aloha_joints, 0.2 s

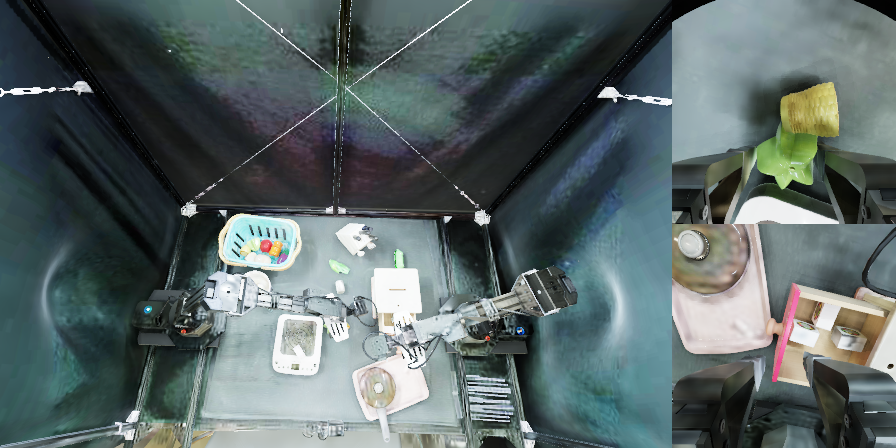R joints 17 -15 31 0 72 3, -81 -213 154, 0 1 -100, 97 25 0, 30. L joints 0 33 -4 0 63 -22, -7 9 15, 0 3 -100, -93 -36 -1, 47. Camera -208 12 1220, 44 -1 -90, 2 -100 2
[-0.006, 0.569, -0.064, -0.001, 1.093, -0.391, 0.79, 0.293, -0.260, 0.540, 0.008, 1.256, 0.056, 0.51]

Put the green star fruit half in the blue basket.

[-0.006, 0.571, -0.066, -0.001, 1.096, -0.391, 0.02, 0.293, -0.260, 0.540, 0.008, 1.256, 0.056, 0.51]
